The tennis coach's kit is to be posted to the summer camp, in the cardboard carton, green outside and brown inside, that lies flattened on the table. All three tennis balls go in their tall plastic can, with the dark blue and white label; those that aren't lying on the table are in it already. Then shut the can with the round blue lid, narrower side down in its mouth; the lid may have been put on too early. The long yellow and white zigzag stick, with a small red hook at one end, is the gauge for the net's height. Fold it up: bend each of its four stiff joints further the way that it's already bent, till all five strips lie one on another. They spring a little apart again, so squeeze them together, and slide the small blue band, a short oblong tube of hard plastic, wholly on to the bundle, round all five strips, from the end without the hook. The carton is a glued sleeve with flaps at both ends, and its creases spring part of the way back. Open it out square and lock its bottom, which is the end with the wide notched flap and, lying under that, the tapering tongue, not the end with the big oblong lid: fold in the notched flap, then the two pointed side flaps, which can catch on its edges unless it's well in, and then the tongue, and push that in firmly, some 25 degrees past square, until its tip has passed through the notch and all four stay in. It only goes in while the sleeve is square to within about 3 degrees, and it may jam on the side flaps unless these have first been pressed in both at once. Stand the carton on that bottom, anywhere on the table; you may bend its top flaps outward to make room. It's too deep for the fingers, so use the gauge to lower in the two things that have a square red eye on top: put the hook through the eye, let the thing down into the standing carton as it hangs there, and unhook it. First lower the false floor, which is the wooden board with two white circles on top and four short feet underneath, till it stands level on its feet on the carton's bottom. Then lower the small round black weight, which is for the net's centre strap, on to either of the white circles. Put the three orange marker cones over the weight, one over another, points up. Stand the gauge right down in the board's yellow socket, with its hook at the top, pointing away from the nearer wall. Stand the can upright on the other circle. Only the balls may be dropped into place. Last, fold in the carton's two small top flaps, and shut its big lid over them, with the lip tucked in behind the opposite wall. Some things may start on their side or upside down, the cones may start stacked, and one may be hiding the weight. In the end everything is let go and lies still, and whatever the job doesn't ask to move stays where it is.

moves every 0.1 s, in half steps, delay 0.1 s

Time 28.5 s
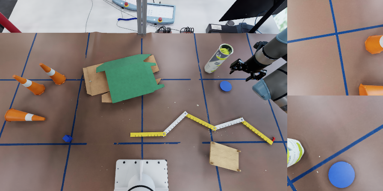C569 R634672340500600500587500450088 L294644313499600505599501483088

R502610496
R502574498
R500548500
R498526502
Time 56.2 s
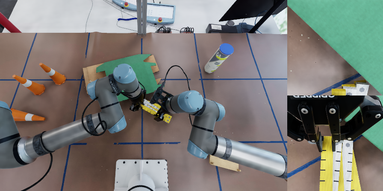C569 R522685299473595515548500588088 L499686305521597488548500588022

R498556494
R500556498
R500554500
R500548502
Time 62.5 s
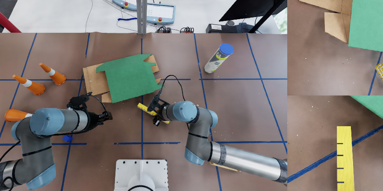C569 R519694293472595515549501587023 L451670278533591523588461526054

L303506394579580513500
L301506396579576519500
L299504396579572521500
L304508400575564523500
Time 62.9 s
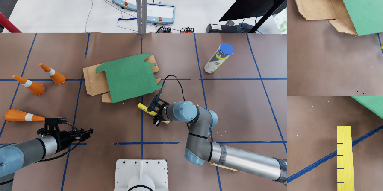C569 R519694293472595515549501587023 L430672267538584538592463488054

L308512406571558525500
L312522416565550525500
L317534424561546525500
L358552458551538522500
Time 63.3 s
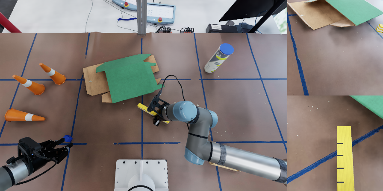C569 R519694293472595515549501587023 L407674255542575552588481457054

L399568488541530518500
L447568514529520513500
L483564531516512509500
L501546528510506506500
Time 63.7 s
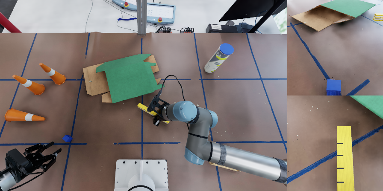C569 R519694293472595515549501587023 L393682252543567560582498443054

L507530522504504502500
L505516514
L502508508
L500504504
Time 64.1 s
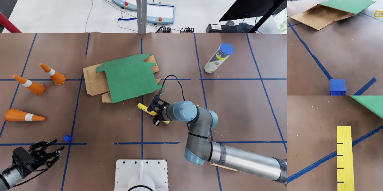C569 R519694293472595515549501587023 L394686254544567560581500442054

hold
hold
hold
hold
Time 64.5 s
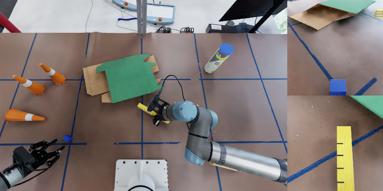C569 R519694293472595515549501587023 L394686255544567560581500441054

hold
L509510512
L517522523
L525534533
L530540541
L528538537
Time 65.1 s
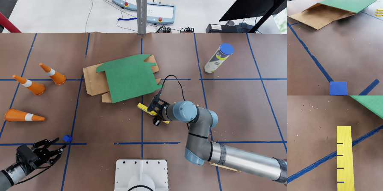C569 R519694293472595515549501587023 L396689257544567560581500441054

L523534533
L517524523
L511514516
L506508508
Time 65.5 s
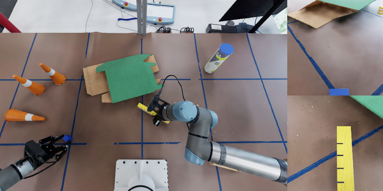C569 R519694293472595515549501587023 L398693261544567560581500441054

L502504504
L502502502500500500460
L500502502500500500460
L500502500500500500460
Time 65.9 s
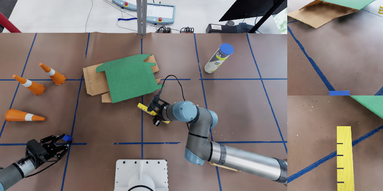C569 R519694293472595515549501587023 L399693262544567560581500441054

hold
L500500500500500500460
L500500500500500500470
L500500500500500500470
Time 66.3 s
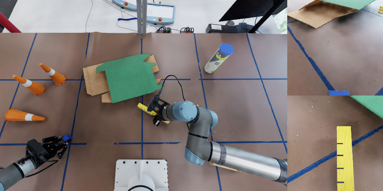C569 R519694293472595515549501587023 L399693262544567560581500441030

L500500500500500500470
R500476498 L500474500
R500452498500498498490 L500450500
R505414480500484498490 L518412511500508502490
R514386463500470498490 L537384522498514504490
R531376485500448498490 L580382547496528506490
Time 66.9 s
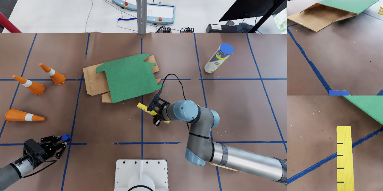C569 R519687291472595514546501589023 L400687262545567559580500440030

R547374512500430498490 L615386571496536506490
R549396560502426498490 L646406590494548506490
R546414596502428500490 L669424605496554506490
R537438607502442500490 L681440612496560504490
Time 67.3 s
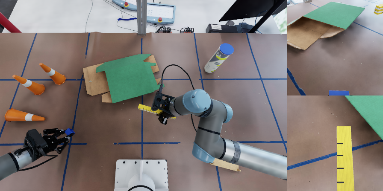C569 R523675293470595507524501597023 L412676269550569552572500430030

R527454607502454502490 L687450618496564502490
R519470579502470500490 L691456620498566500490
R512482552500482500490 L691462622498568500490
R507490530500490500490 L693464622500568498490
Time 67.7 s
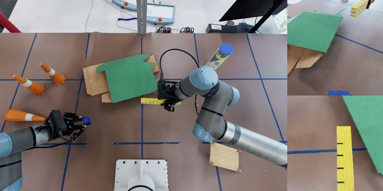C569 R527669305469595501503500600023 L435670283561571536551500414030

R503496516 L693466620500568496490
R500498508 L697468614502564494490
R500500504 L699470608502562494490
L694474592502554494490
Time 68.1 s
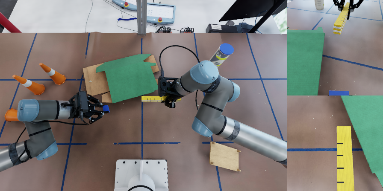C569 R527668307469595500500500600023 L458667297570570518525499403030

L687478576502546494490
L662484553502534494490
L640488534502524496490
L615494519500514496490
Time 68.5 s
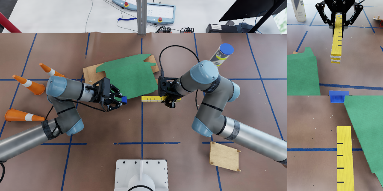C569 R527668307469595500500500600023 L481664306574568504505500400030

L597496510500508498490
L566500505
L544502500
L524502499
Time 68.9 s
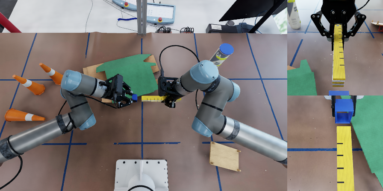C569 R527668307469595500500500600023 L493663309575567500501500400030

L512502497
L506502498
L504502498
hold
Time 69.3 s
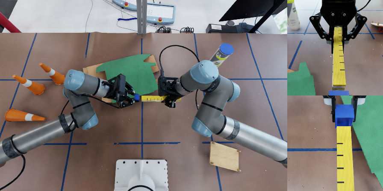C569 R527668307469595500500500600023 L495663309575567500500500400030

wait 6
L500498500500494508490
L500496498501488516490
L502492496501484522490
L502492496499480528490
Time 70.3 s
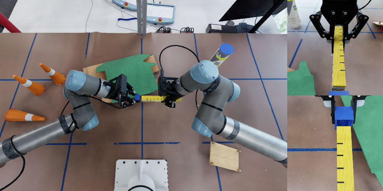C569 R527668307469595500500500600023 L495663308572570502503500400030

L502490496499478530490
L500490496499478530490
L502492496499482524490
L504492496501486518490
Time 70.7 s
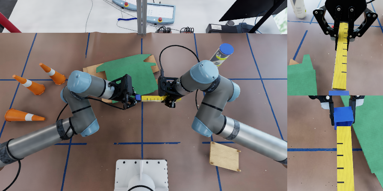C569 R527668307469595500500500600023 L496663308563577507511500401030

L508494498501492512490
L512494497500494506490
L510496498
L508496498
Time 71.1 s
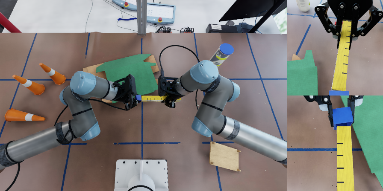C569 R527668307469595500500500600023 L496662308558581510516501401030

L504498500
L502502502
L502504504
L502506504
L500510506
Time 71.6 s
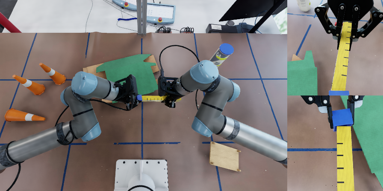C569 R527668307469595500500500600023 L497662308558581511516501401030

L500510506
L500508504
L500506504
L502504502500504494490
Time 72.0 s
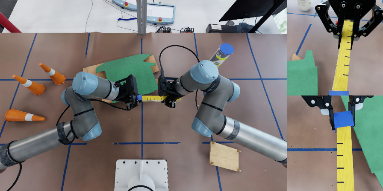C569 R527668307469595500500500600023 L497664308558581511516501401030

L504504502499508488490
L504502502501510484490
L504502504501512480490
L506500504501514478490
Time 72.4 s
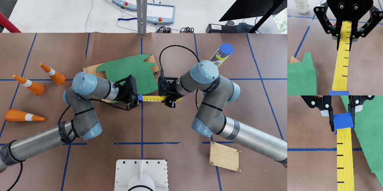C569 R527668307469595500500500600023 L498664308561579509514501401030

L504502504501514476490
L506502504499516476490
L508500502499516476490
L510500502499516478490
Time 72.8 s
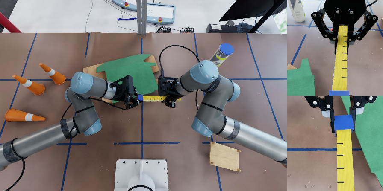C569 R527668307469595500500500600023 L499664308569572505508500400030

L512500501501516478490
L510500502501512484490
L506500502502508490490
L502500502500504494490
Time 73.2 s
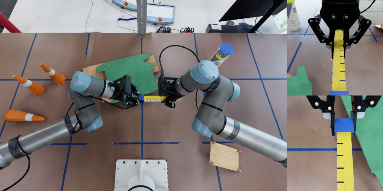C569 R527668307469595500500500600023 L500664308575566501502499400030

hold
hold
hold
hold
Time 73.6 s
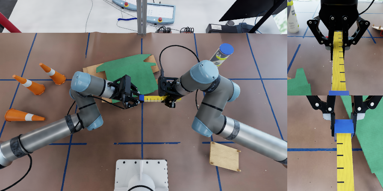C569 R527668307469595500500500600023 L501664308576565500501499400030

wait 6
L510500500
L520500499
L532500499
L540498498
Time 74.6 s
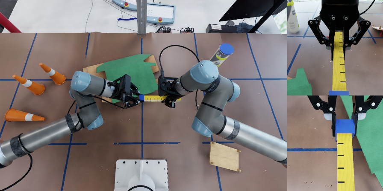C569 R527668307469595500500500600023 L501664309576565500501499400030

L546498496
L546500496
L548500496
L548500498
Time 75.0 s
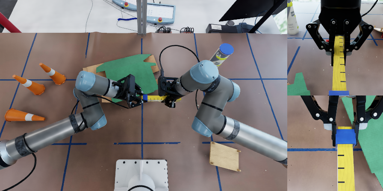C569 R527668307469595500500500600023 L506664309576565500501499400030

L536500496
L526500497
L516500497
L510500498
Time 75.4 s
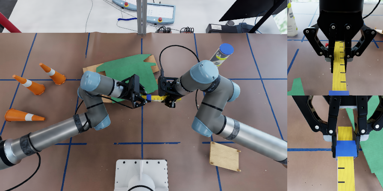C569 R527668307469595500500500600023 L510664309576565500501499400030

L506500498
L504500498
hold
hold
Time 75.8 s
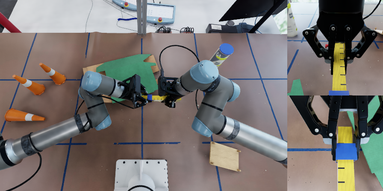C569 R527668307469595500500500600023 L511664309576565500501499400030

hold
hold
L500500498500500500522
L500500498500500500522
L500500498500500500522
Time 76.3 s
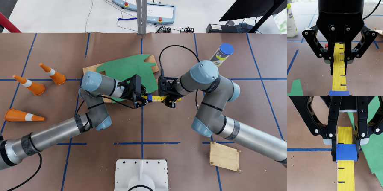C569 R527668307469595500500500600023 L511664309576565500501499400030

L500500500500500500522
L498500500500500500517
hold
hold
